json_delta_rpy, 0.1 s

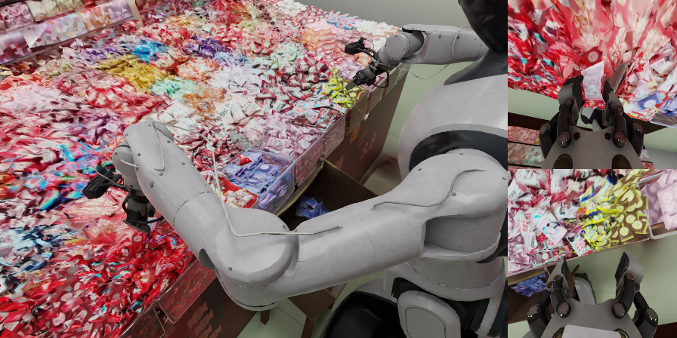R 419 -467 264, 56 -15 -82, -26 -96 0, 90. L 548 420 247, 24 8 -97, 33 -94 0, 33. Camera 41 650 882, 44 -58 -69, -79 -61 0

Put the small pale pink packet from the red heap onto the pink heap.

{"left": {"position": {"x": 0.0, "y": -1.2, "z": 0.9}, "grip": 0.00}}
